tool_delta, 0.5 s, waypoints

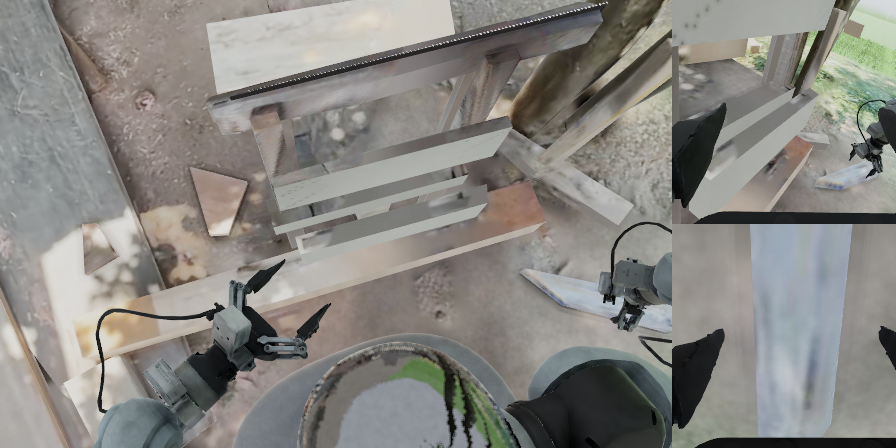R 597 1426 178, 0 100 0, 23 0 97, 92. L -42 930 139, 70 15 69, 71 -26 -66, 92. Camera 1492, 0 97 23, 100 0 0

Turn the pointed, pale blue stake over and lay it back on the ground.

R499499542500500500500 L500500500500500500500
